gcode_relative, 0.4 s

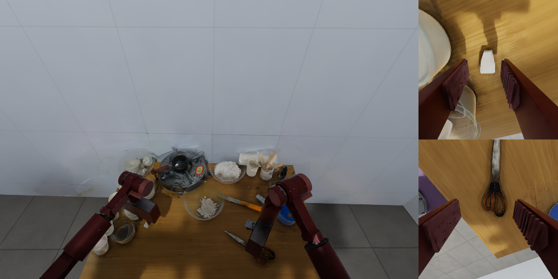R 448 -171 145, 0 0 -100, 84 -54 0, 57. L 571 278 44, -1 0 -100, -42 -91 1, 34. Base. Camera 181 -1 892, 73 0 -69, 0 -100 0

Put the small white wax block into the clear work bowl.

T1 G91 G1 X5.8 Y0.7 Z-10.5 A0.2 B-0.1 C-0.1 S56.2
T2 G91 G1 X-0.8 Y-1.9 Z-9.7 A-0.1 B-0.4 C-0.4 S34.3
